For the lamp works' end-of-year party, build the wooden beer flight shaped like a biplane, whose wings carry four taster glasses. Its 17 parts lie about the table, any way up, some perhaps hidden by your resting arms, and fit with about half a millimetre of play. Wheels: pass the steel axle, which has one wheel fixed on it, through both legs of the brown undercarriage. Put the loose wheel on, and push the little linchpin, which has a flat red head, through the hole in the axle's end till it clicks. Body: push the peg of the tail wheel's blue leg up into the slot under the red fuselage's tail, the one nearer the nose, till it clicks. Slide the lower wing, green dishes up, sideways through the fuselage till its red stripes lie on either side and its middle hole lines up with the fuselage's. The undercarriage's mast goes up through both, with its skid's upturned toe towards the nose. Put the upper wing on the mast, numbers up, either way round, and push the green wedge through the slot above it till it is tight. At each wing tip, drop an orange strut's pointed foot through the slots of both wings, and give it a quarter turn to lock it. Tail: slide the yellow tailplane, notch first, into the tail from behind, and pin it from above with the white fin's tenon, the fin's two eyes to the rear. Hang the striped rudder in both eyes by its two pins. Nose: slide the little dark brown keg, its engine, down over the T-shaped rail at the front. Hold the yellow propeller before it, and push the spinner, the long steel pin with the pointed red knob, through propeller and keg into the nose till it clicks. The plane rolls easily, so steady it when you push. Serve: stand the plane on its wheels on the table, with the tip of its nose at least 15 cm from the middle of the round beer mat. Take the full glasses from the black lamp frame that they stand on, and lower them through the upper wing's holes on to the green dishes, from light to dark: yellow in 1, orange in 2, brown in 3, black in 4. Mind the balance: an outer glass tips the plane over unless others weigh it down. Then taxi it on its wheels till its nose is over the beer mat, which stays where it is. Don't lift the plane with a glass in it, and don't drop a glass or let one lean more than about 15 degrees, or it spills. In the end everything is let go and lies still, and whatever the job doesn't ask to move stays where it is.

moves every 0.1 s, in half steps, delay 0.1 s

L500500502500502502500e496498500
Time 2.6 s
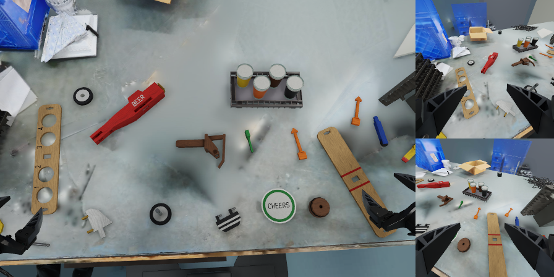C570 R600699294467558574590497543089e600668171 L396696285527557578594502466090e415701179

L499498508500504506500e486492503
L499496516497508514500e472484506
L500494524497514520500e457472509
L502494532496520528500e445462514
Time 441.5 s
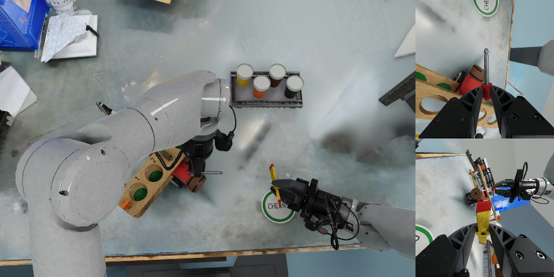C570 R544726301412521542499409542024e620640246 L501721305494593464503464407020e457616280

L643546460487492487490e558578528
L586528470491496491490e535548514
L537512487496498496490e516520505
L506504498
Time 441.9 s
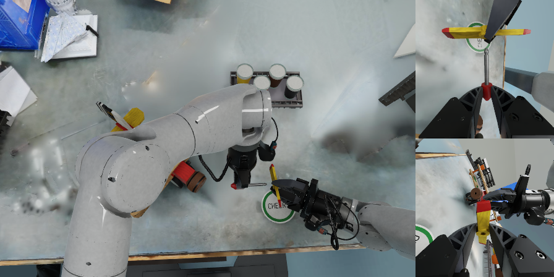C570 R544726301412521542499409542024e620640246 L521727299502591458504458410020e466627285

hold
hold
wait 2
R498502500
R494502500
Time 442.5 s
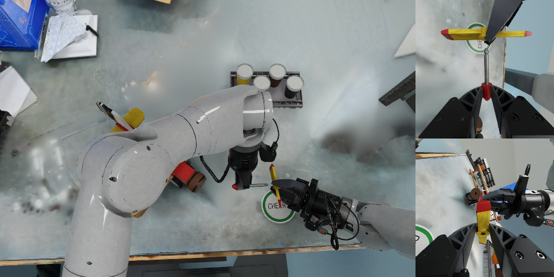C570 R544726301412521542499409542024e620640246 L521727299502591458504458409020e466628285

R492502501
R492500501
R494500502
R492502499
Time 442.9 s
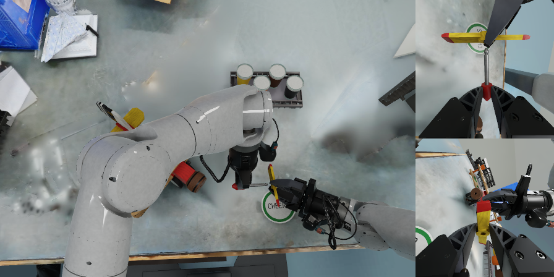C570 R542726302412521542498409542024e620641246 L521727300502591458504458409020e466628285

R492502499
R492502499
R496500502
hold
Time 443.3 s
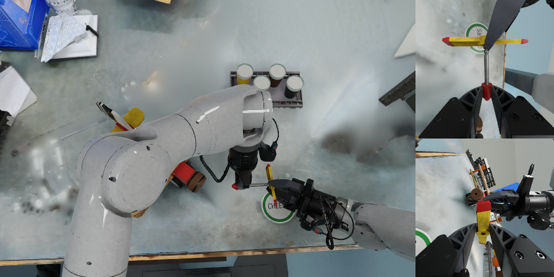C570 R541727302412521542499409542024e620642246 L521727300502591458504458409020e466628285

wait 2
R498500500
R496500498
R496502498500498502490
R496502498
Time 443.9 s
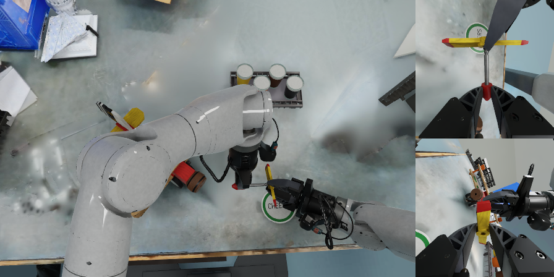C570 R540727301411520541499409542024e620642245 L521727300502591458504458409020e466628285

R498502500
R496502500
R494502500
R492500499
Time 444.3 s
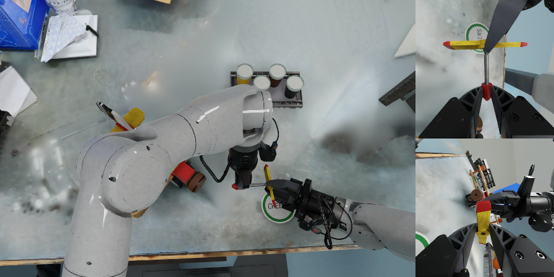C570 R540727302411520541499409542024e621643245 L521727300502591458504458409020e466628285

R490498497
R490498497
R490500497
R492502497
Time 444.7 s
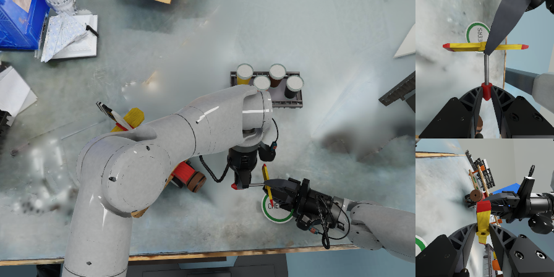C570 R538727302411520541499409542024e621644245 L521727300501591458504458409020e466628285

R494502496 L504498498
R496502496 L504498498
hold
R500504498
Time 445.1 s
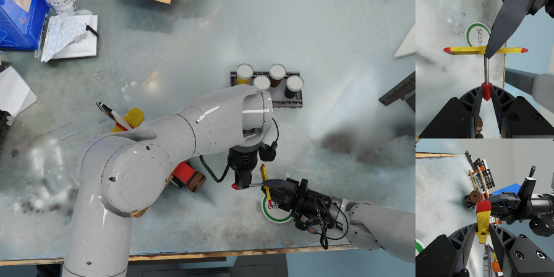C570 R538727301411520541499409542024e621644245 L521727300502591458504458409020e466628285

R500504498
R500504498
R502504498
R502504498
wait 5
R494502500
R488502499
R484498501
R486496501
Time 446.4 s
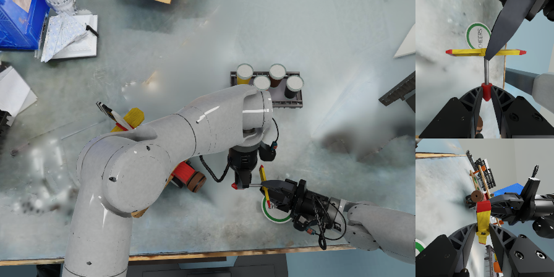C570 R537728301411521541498409542024e621645244 L521727300501591458504458409020e466628285

R484492499
R482492499 L504498498
R480490499 L506498496
R478488496 L508496495
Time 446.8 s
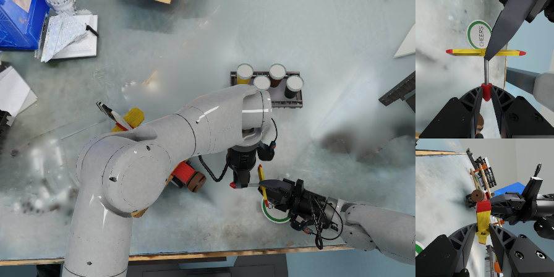C570 R535729302412522542498409542024e622646244 L520728300500591459505459409020e466628285

R478488494 L510496495
R480486495 L512494495
R480486495502496504490 L515494493
R478486494502496504490 L517494493
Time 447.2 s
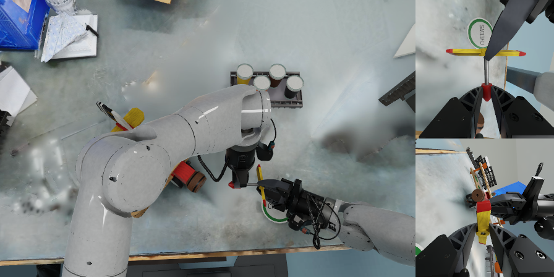C570 R535729302412522543498409542024e622648243 L519728301500591459505459409020e466628285

R476484494502496506490 L517494493496502494490
R474484492502496506490 L519492493496502494490
R474482492502496504490 L521492491496500494490
R474482492502496504490 L523492492498500494490
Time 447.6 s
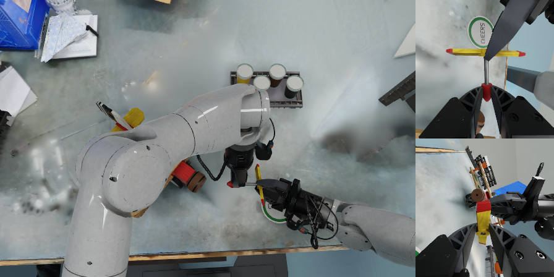C570 R534729302413522544498409542024e622649243 L518728301499591459506459409020e466628285

R473482490500494506490 L523492490498502494490
R473480490500494506490 L523492488496502494490
R473478490502494506490 L525490488497502492490
R473478488502494506490 L527490488497502492490
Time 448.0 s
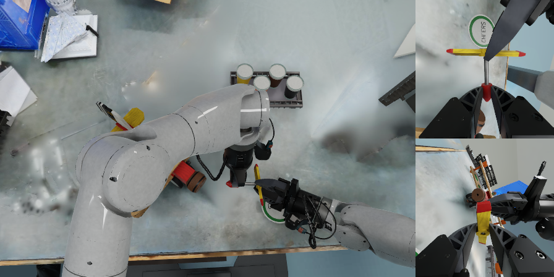C570 R533730303413523544498410543024e622650243 L517728301498591459506459409020e466628285

R471478488502494506490 L527490488497502492490
R471478490502494506490 L527490488497500492490
R471478488502494506490 L527490488497500492490
R473476488502494506490 L529490488497502492490
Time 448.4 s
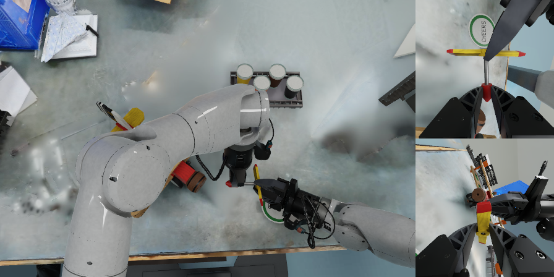C570 R533730303413523544497409542024e622650242 L517728302498591459506460409020e466628285

R473476488501494508490 L529490488497502492490
R473476488501494508490 L529490486497502492490
R475476488502494506490 L531490488497502492490
R475476488502492506490 L531490488497502492490
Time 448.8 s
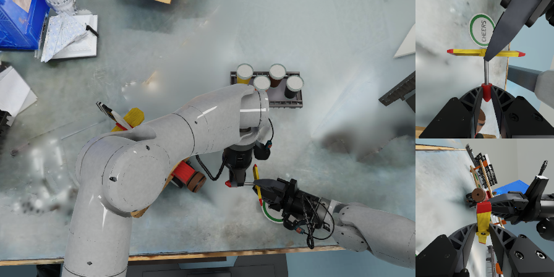C570 R532730303413523544498409542024e622650242 L517728302498591459506460409020e466628285

R475476488502492506490 L531490486497502492490
R475476488502492506490 L529490486497502492490
R475476486502492506490 L531490486497502492490
R475476486501494508490 L531490486497502490490
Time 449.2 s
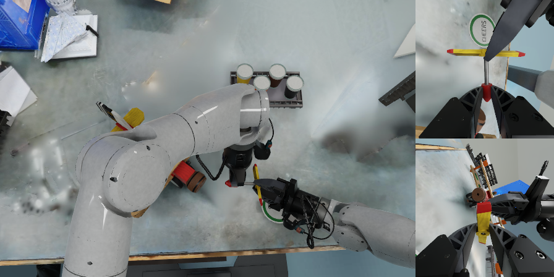C570 R532730303413523544497409542024e622650242 L517728302498591459506460409020e466628285

R475476488501494508490 L531490486497502490490
R475476488501492508490 L529490486497500492490
R475474488502492506490 L531490488497500492490
R475474488502494506490 L531490488497502492490
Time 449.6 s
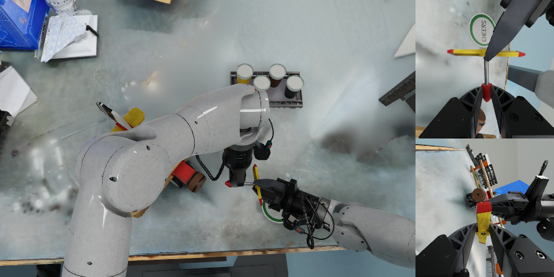C570 R532730303413523544498410543024e622650242 L517728302498591459506460409020e466628285

R475476488502494506490 L531490488497502492490
R473476488501494508490 L529490486497502492490
R475476488501492508490 L529490486497502490490
R475476488502492506490 L529490486497502490490
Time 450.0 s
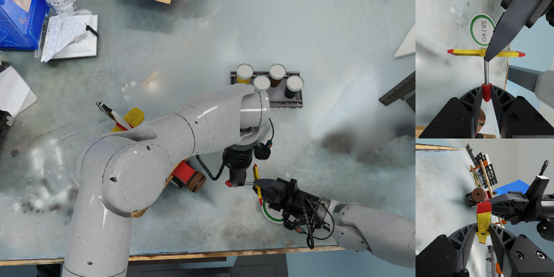C570 R532730303413523544498410543024e622650242 L517728301498591459506460409020e466628285

R475474488502494506490 L531490488497502490490
R475474488502494506490 L531490486497502492490
R475476488501494508490 L531490486497500492490
R475476488501492508490 L531490486497500492490
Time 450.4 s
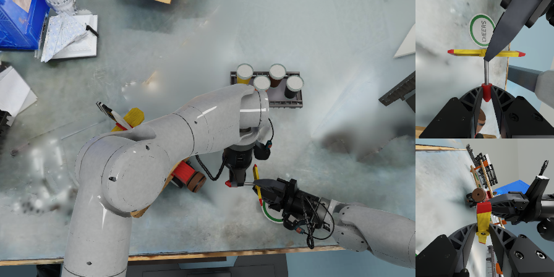C570 R532730303413523544498410543024e622650242 L517728302498591460506460409020e466628285

R475476490502492506490 L531490486497502492490
R475474490504492506490 L531490488497502492490
R475474488504494506490 L531490488497502492490
R477474488502494506490 L531490486497502490490
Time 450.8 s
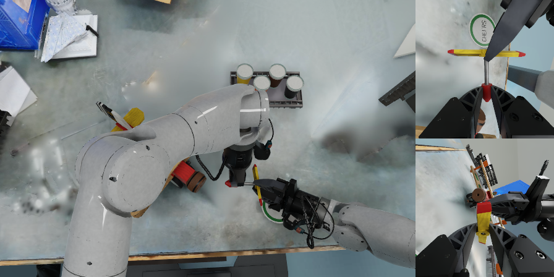C570 R532730303413523544497410543024e622650242 L517728302498591460506460409020e466628285

R475476488501494508490 L529490486495502490490
R475476488501492508490 L529490486495502492490
R475476488501492508490 L529490486497502492490
R477476490502492506490 L531492488497502492490
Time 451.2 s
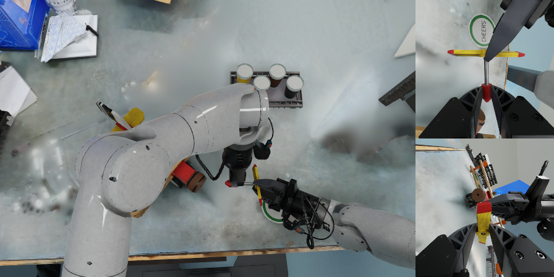C570 R532730303413523544498410543024e622650242 L517728301498591459506459409020e466628285

R477476490502494506490 L531492488497502492490
R477476490502494506490 L531492488497502492490
R475476488502494506490 L529492486497502492490
R475476488502494506490 L529492486497502492490
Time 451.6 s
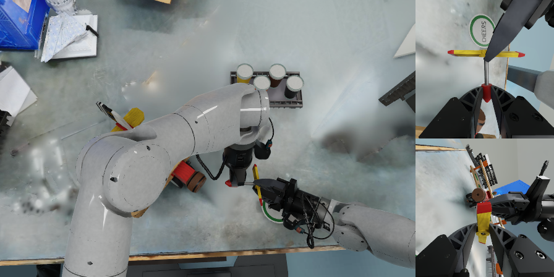C570 R532730303413523544498410543024e622650242 L517728302498591459506459409020e466628285

R475476488502492506490 L529492486497502492490
R483476489502492506490 L529492486497502492490
R489476489501494508490 L529492486497502492490
R491476489501494508490 L527492488497502492490
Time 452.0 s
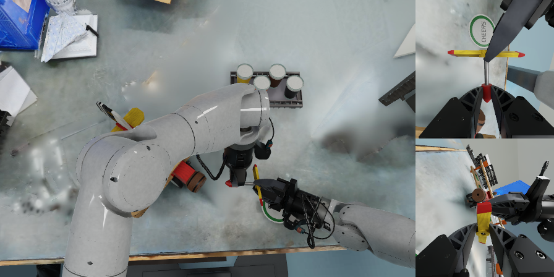C570 R533730302413523544498410543024e622650242 L518728301499591459506459409020e466628285

R491478491502494506490 L525494490499502492490
R492480493504494504490 L523494492498502494490
R494480494504496506490 L519494491498502494490
R494482496502496506490 L519496493
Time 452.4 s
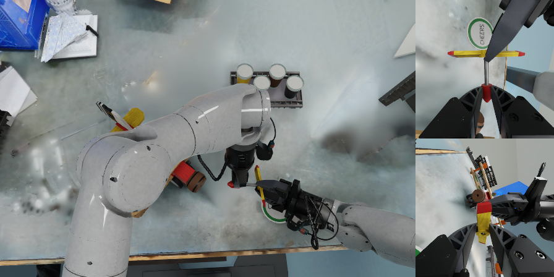C570 R534729302412522543498410543024e622648243 L519727301500591458505458409020e466628285

R494484498 L515496493
R496484500 L512496495
R498484500 L512496495
R498486500 L510498495
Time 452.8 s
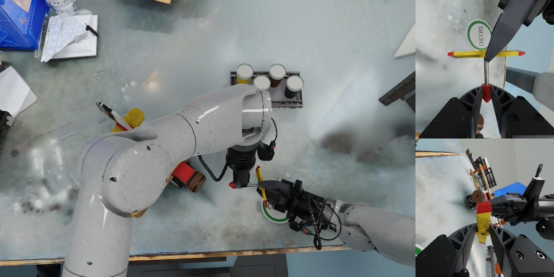C570 R535729301412521542499410543024e622647243 L520727300501591458504458409020e466628285

R498486500 L508498497
R498488502 L506498496
R500488502 L506500498
R502488502 L504500498
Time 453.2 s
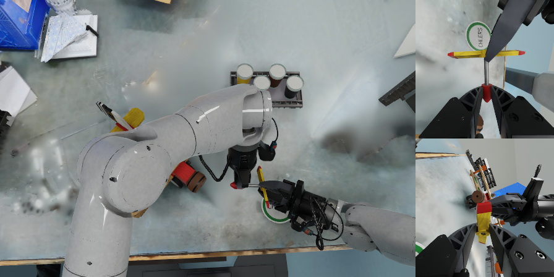C570 R536728301411521541499410543024e622647244 L521727300501591458504458409020e466628285

R502490502
R504492504
R506492504
R506492504
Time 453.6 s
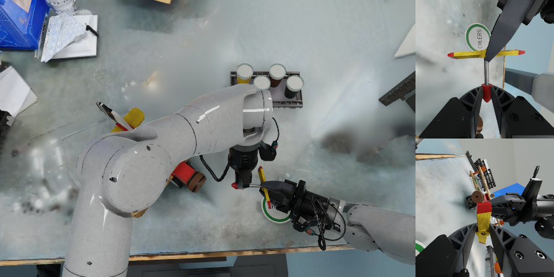C570 R537728301411520541499410543024e621646244 L522726300502591458503458409020e467628285

R502492504
R502494506 L496502502
R500494506 L496502502
R500494506 L496502502
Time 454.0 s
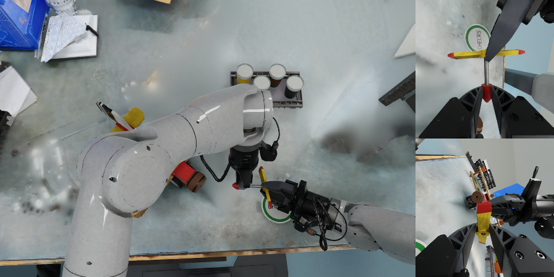C570 R537728300411520541499410543024e621645244 L522726300502591458503458409020e467628285

R500494506 L496502502
R500494506 L496502502
R500494506 L496502502
R500494506
R500494504
R500496504
R500496504
R500496504
R500496504
R500496502
R500496502
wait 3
R500498502500508506490
R500500500499518512490
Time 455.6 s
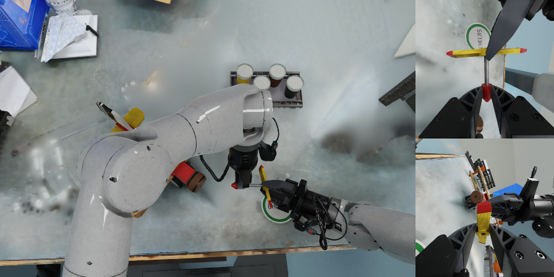C570 R537727301411519543501409542024e622646243 L521727300502591458503458409020e467628285

R498502498497512510490
R496504496
R496504498
R496502496
